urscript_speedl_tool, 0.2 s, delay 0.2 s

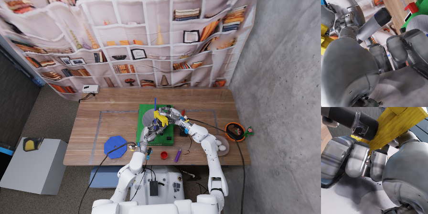R 6 868 456, -91 -38 -19, 39 -55 -74, 14, tips -46 -151 229, -44 -172 228, -19 -137 132, 1 -142 128, 18 -151 119. L 16 950 397, 93 13 34, -35 57 74, 19, tips -77 150 220, -77 179 221, -42 139 132, -21 145 131, -2 149 119. Camera 1304, 1 87 49, 100 -1 0

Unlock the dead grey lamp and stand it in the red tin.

speedl(in_tool([0.009, 0.001, -0.004, 0.00, 0.00, 0.00]), a=5) # right
rq_move(255) # right
set_thumb([0.000, 0.000, 0.000]) # right
set_index([0.000, 0.000, 0.000]) # right
set_middle([0.000, 0.000, 0.000]) # right
set_ring([0.000, 0.000, 0.000]) # right
set_little([0.000, 0.000, 0.000]) # right
speedl(in_tool([-0.013, -0.001, 0.000, 0.00, 0.00, 0.00]), a=5) # left
rq_move(255) # left
set_thumb([0.000, 0.000, 0.000]) # left
set_index([0.000, 0.000, 0.000]) # left
set_middle([0.000, 0.000, 0.000]) # left
set_ring([0.000, 0.000, 0.000]) # left
set_little([0.000, 0.000, 0.000]) # left
